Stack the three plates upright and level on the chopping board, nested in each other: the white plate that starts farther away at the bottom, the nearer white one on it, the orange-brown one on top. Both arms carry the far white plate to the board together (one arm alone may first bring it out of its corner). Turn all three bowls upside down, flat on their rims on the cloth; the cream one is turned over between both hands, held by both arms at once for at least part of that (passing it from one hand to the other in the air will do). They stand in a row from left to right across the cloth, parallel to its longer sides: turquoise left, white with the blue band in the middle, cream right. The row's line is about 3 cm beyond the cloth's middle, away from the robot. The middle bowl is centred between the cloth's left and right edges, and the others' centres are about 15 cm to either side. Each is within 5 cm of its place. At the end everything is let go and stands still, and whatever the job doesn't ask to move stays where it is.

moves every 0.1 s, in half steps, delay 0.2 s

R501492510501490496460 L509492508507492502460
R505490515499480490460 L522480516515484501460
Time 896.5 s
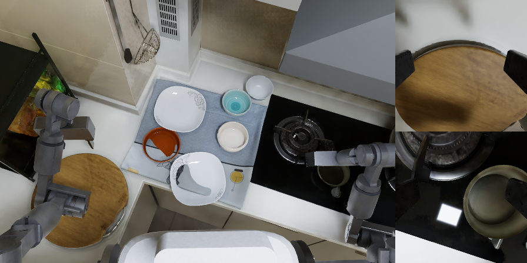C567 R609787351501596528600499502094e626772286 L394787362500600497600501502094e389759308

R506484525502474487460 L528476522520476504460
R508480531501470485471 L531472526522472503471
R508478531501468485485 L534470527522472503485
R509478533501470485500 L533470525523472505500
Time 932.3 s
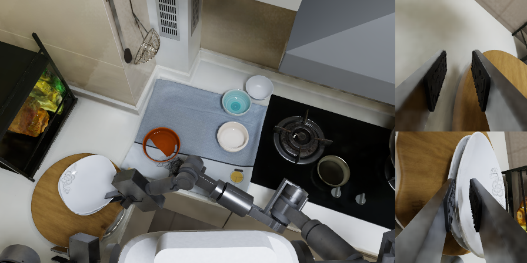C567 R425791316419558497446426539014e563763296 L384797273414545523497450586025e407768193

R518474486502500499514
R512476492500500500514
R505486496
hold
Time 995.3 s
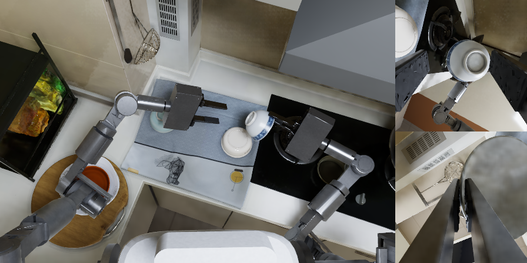C567 R558748376415500552475587458004e578773280 L526754379593536500535408515062e406751319

L536488488528514508500e511466528
L514494498511506503500e506486511
hold
hold
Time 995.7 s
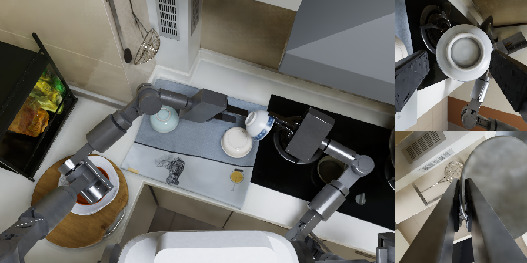C567 R558748376415500552475587458004e578773280 L536751376590543498542410487062e410742327

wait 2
L520506498e515498499
L556518492e546496498
L566518489501500502500e552494498
L535506493e530494501
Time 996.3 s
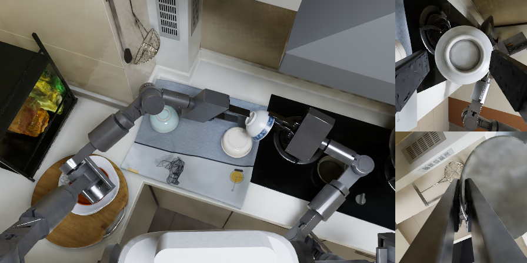C567 R558748376415500552475587458004e578773280 L539752376590543498542410487062e411742327

L508500498
hold
hold
hold
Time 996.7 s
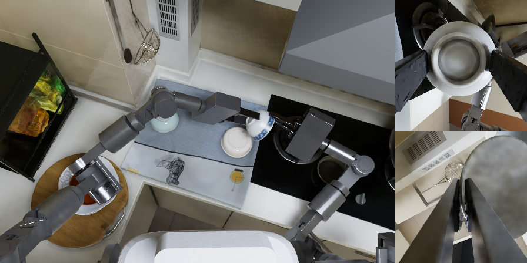C567 R558748377415500552475587458004e578773280 L545754375590543498543411486062e417741327

L500500500500500500460
L501500502500500500460
L500500500500500500460
L500500500500502500460
L502500499500502500460
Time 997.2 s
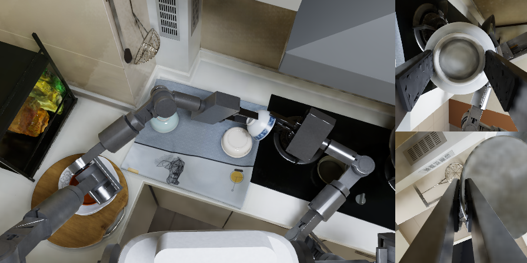C567 R559748377415500553475587458004e578773280 L545754376590543499543411487050e417741327

hold
hold
hold
hold
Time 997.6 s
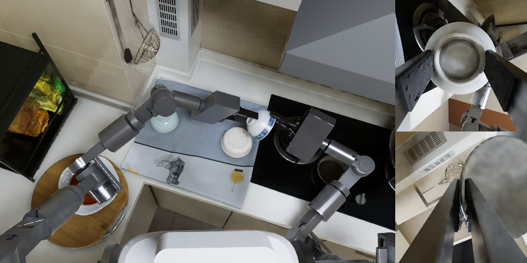C567 R559748377415500553474587458004e578773280 L545754376590543498543411487049e417741327

R498500501500498500525
R498500501502498499525
R497500499501500497513
hold
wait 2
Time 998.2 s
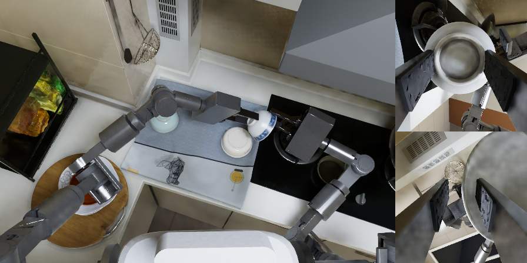C567 R558747376414500552475588459028e578773280 L545754375590543498543411486049e417741327

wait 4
R522508495e516506497
R561520482499500503500e549514488
R568522478e552514485
R541514489e529508491
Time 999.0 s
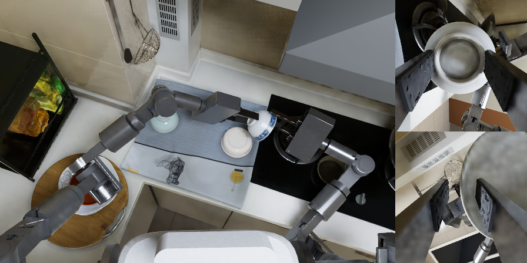C567 R562749375414500551475587458028e581773279 L545754375590543498543411486049e417741327

R508502498
hold
hold
hold
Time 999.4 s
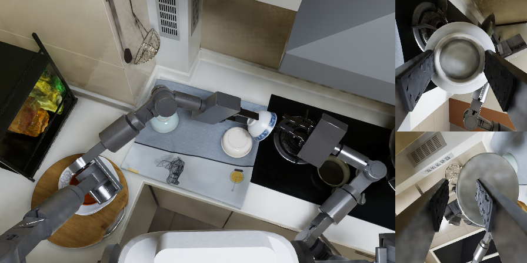C567 R568751373415500552475587458028e587775278 L545754375590543498543411486049e417741327

hold
L495508497506502504490e500500500
L480534496523512520490e502492506
L457564497541526537490e508480512
L431578508553536552490e512472517
L404580523560542562490e515466520
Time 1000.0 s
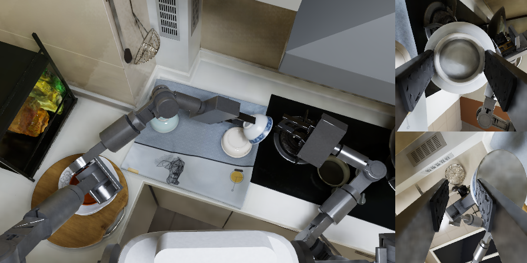C567 R568751373415500552475587458028e586775278 L540762374582557497553422467049e418739328

L384568538560544567490e513466519
L373546550551542567490e512466517
L378522552543534560490e511470515
L402504542530524547490e508480510
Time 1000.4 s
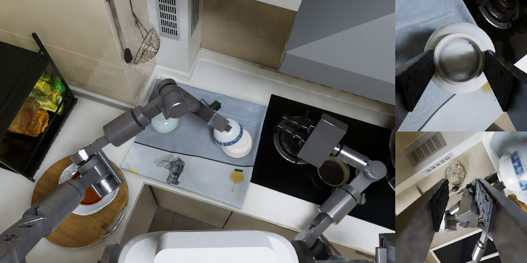C567 R568751373415500552475587458028e586775278 L520775380551586505561468428049e420733332

L435500527516514530490e506486506
L478496509506506511490e501494502
L496500499
L500500500
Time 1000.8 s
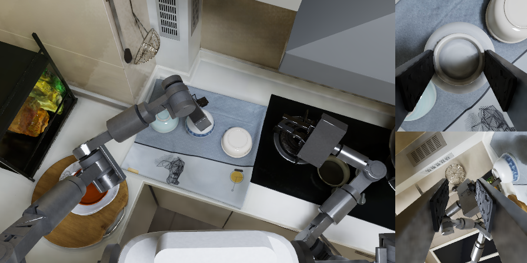C567 R568751373415500552475587458028e586775278 L502777387525595516553500415049e422729334

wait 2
L500512500
L500524500
L498528501
L497530499
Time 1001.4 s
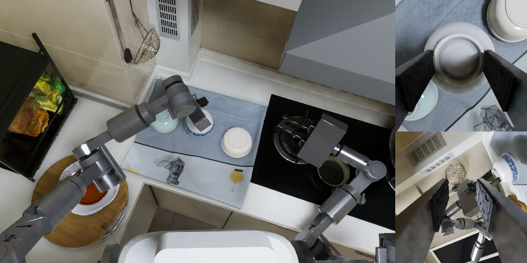C567 R568751373415500552475587458028e586775278 L503778387526595516552500415049e422729334

L500528500
L500518500
L500516500
L500524500
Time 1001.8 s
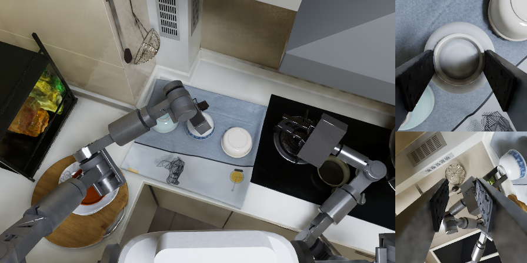C567 R568751373415500552475587458028e586775278 L503783387526595516552500415049e422732332

L499530498499498498490
L500528500
L498528501
L498516501
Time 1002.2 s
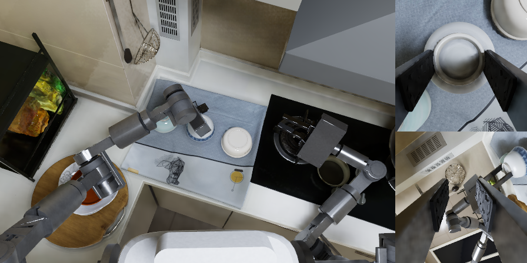C567 R568751373415500552475587458028e586775278 L503788387527595516553500415049e422734331

L499518498
L500526500
L500524500
L499510498500500500514e506510492
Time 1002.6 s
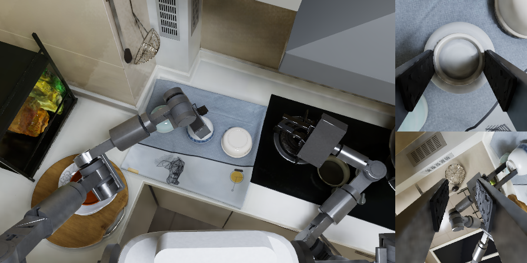C567 R568751373415500552475587458028e586775278 L503793387527595516553500415049e421736330

L500502500500500500511e506508494
L500500500500500500508
hold
hold
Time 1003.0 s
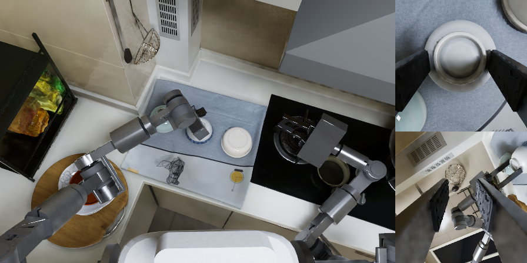C567 R568751373415500552475587458028e586775278 L502795387526595516553500415059e422738329

hold
L500490500
L500476500
L500458500
L500444500
L501450502
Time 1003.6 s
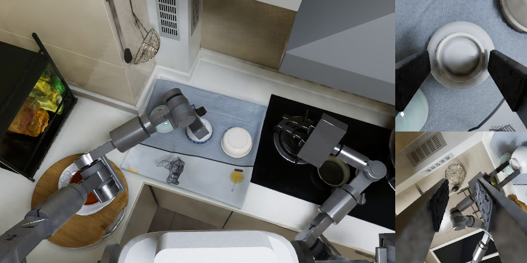C567 R568751373415500552475587458028e586775278 L501791387525595516553500415059e422736330

L500462500
L500480500
L500494500
hold
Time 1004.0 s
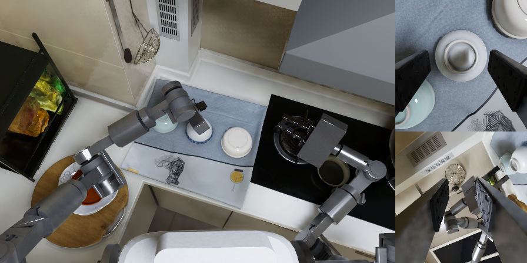C567 R568751373415500552475587458028e586775278 L502783388526595516553500415059e422733331

hold
hold
hold
hold
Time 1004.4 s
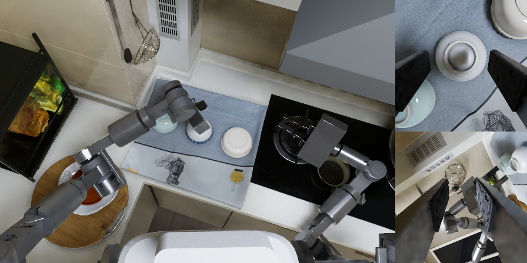C567 R568751373415500552475587458028e586775278 L502783387525595516553500415059e422733332

hold
hold
hold
hold
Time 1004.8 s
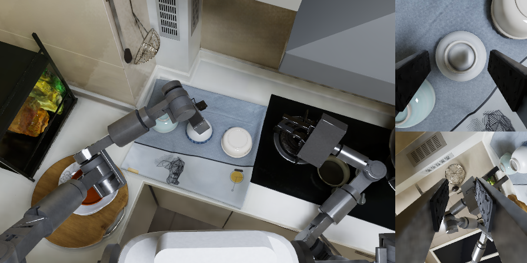C567 R568751373415500552475587458028e586775278 L502783387525595516553500415059e422733332

hold
hold
hold
hold
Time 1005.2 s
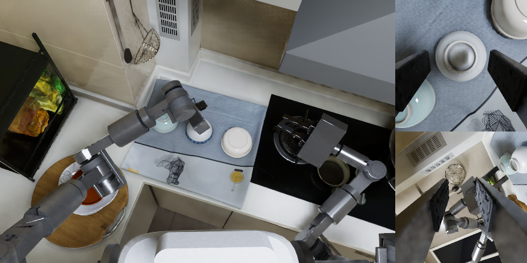C567 R568751373415500552475587458028e586775278 L502783387525595516553500415059e422733332

done
